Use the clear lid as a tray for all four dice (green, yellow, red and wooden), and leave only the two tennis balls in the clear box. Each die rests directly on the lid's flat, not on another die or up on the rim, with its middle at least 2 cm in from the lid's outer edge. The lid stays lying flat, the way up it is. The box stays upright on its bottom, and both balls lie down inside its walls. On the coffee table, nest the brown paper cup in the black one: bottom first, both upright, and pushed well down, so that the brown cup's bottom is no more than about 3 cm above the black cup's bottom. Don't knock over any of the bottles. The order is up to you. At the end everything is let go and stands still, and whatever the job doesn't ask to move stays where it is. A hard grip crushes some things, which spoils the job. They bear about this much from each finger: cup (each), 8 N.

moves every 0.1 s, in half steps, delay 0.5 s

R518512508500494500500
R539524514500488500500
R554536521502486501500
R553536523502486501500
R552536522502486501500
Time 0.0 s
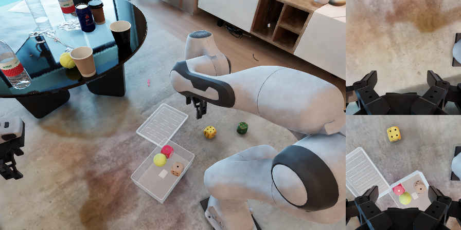C550 R523672401501600497542497409085e572584297 L375670336501600500539499408085e422585228

R553534523500486500500
R553536523500486500500
R552534522500486500500
R553536523502484501500
R553534523502484501500
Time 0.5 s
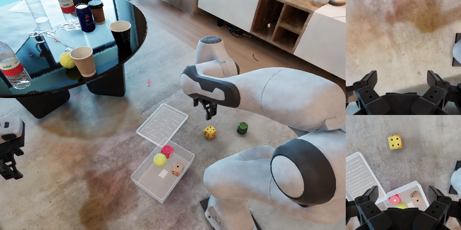C550 R534679405501600497552497415085e572584298 L375670336501600500539499408085e422585228

R553536523502486501500
R553534523500486500500
R553536523500486500500
R553534523502486501500
R553534523502484501500
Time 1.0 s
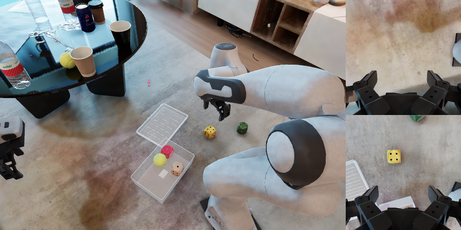C550 R548688410501600498563498423085e572582303 L375670336501600500539499408085e422585228

R553534523500484500500
R555534523500486500500
R554534525502486501500
R556534521502484501500
R554536521500484500500
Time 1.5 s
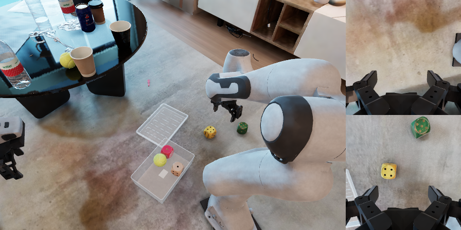C550 R562697415500600498573499432085e571579311 L375670336501600500539499408085e422585228

R553534524500486500500
R550534525502486501500
R531520515502492501500
R526518511500494500500
R525516513500490500500
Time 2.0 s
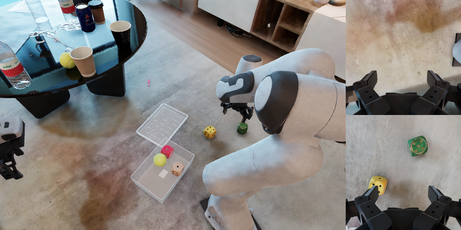C550 R576706420500600499582499443085e570578323 L375670336501600500539499408085e422585228

R535522515500492500500
R521516511
R513510510502496501500
R514508508502494501500
R519512506
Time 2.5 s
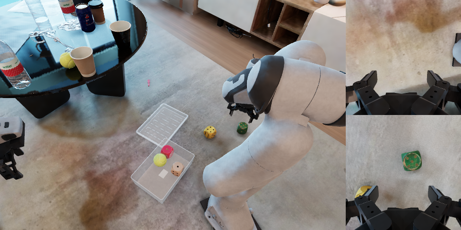C550 R586712424500600500588500452085e569577333 L375670336501600500539499408085e422585228

R514510508500496500500
R512508507
R512508507500496500500
R513508505
R508506506
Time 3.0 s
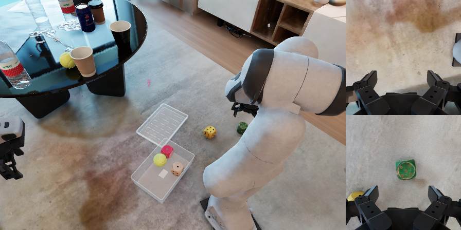C550 R591715426500600500590500456085e567578340 L375670336501600500539499408085e422585228

R505504504
hold
hold
hold
R501522507500490500500
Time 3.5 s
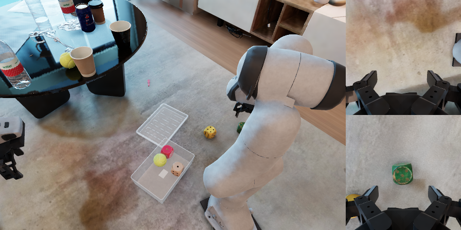C550 R594717428500600500591500458085e566578344 L375670336501600500539499408085e422585228

R502542512500482500500
R501562513501486498500
R499562513501490498500
R500554506
R503548503
R501538503501500503460
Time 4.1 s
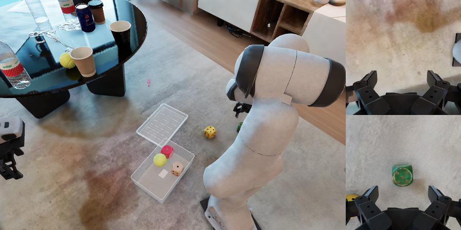C550 R594720428499600500593500463085e564579348 L375670336501600500539499408085e422585228

R499534502499500502460
R501518503500500500460
R501506503500500500460
R497498501502500501460
R497498501502500501460
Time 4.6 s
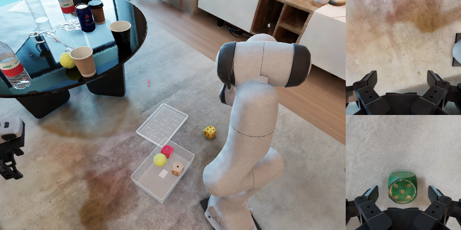C550 R595735430500600500595500469083e557585365 L375670336501600500539499408085e422585228

R498498499500500500460
R498500499500500500460
R498474499500500500460
R498448499
R487426499
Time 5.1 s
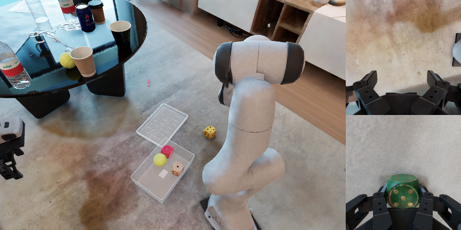C550 R595738430500600500595500469046e557587369 L375670336501600500539499408085e422585228

R478426500
R460446503498504499490
R448464504498506499490
R439484507498506499490
R436494508500506500490
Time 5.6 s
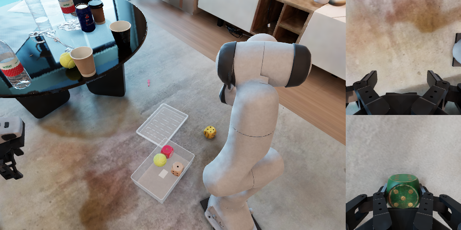C550 R594731431500600501595500469046e558584363 L375670336501600500539499408085e422585228

R435498510500506500490
R436500508500506500490
R437500510501506498490
R435500510
R435498510500504500490
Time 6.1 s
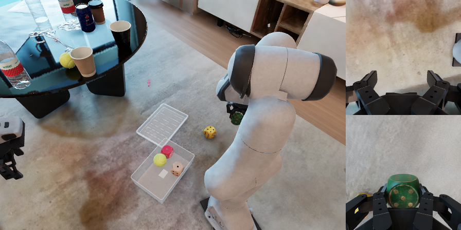C550 R582720432500600500594500466046e562579349 L375670336501600500539499408085e422585228

R435498510500506500490
R436498512500506500490
R434500511500506500490
R436502512498506499490
R436502512498506499490
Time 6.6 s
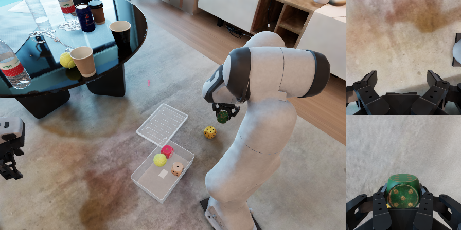C550 R563720434500600500592500461046e558579349 L375670336501600500539499408085e422585228

R436502512500506500490
R434502511500506500490
R435502510501506498490
R434500513499506497490
R436500512498506499490
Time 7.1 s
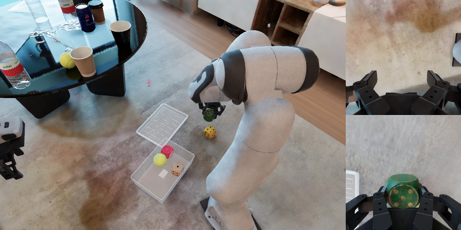C550 R547720437500600500590500457046e554579350 L375670336501600500539499408085e422585228

R436500512
R436502512500506500490
R435502510500506500490
R462502508
R469500506498504499490
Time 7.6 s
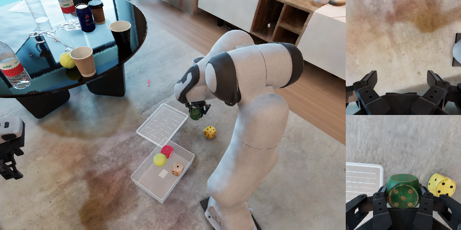C550 R530720439500600500588500452046e548580353 L375670336501600500539499408085e422585228

R469500506
R456500507500504500490
R472504505
R485504505
R484500506
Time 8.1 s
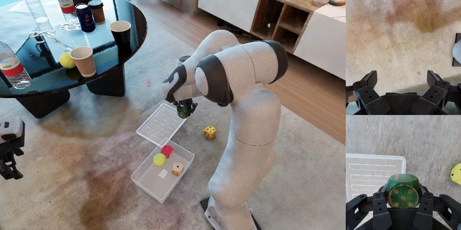C550 R516720441500600500586500449046e543582356 L375670336501600500539499408085e422585228

R478500506
R481502503499502497490
R486502503
R486502503
R483502504500502500490
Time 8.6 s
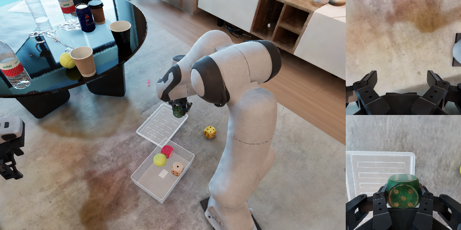C550 R509719442500600500585500447046e540583357 L375670336501600500539499408085e422585228

R488502503
R495502502
hold
hold
hold
